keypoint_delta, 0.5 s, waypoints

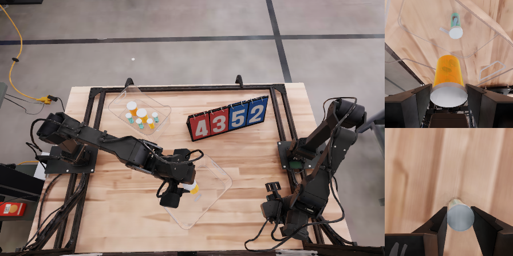R 273 875 87, -29 95 -5, -18 0 98, 25. L -23 751 162, 55 82 -14, 21 2 98, 45. Camera 931, -1 90 45, 100 1 0

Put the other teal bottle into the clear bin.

R500500500495500525504500475 L579588496449522468467524556
